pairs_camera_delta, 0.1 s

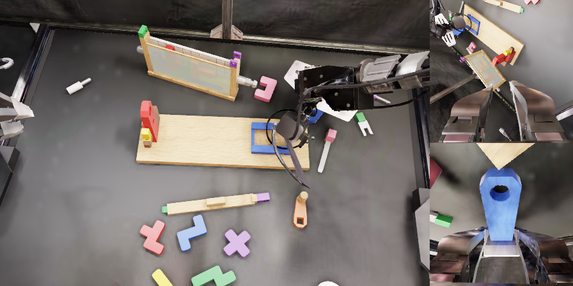R 243 -110 798, 38 -6 92, -76 -58 28, 34. L -246 -30 472, 51 3 86, -75 51 43, 21. Camera 699, -1 -43 -90

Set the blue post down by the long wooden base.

R: position x=+0 y=-11 z=-22 rotation rx=+0.0 ry=-0.2 rz=+0.1 grip=-34 | L: position x=+0 y=+0 z=+0 rotation rx=+0.0 ry=+0.1 rz=+0.1 grip=+1
